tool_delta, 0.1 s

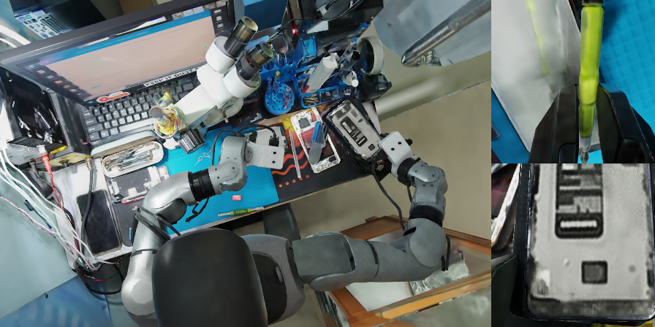R 332 810 69, -42 77 49, 77 1 64, 81. L 25 814 45, 21 98 -3, -13 0 -99, 10. Camera 851, 2 100 4, 100 -2 0

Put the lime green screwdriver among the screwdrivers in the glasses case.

R509500492500501499501 L485521485503506515490
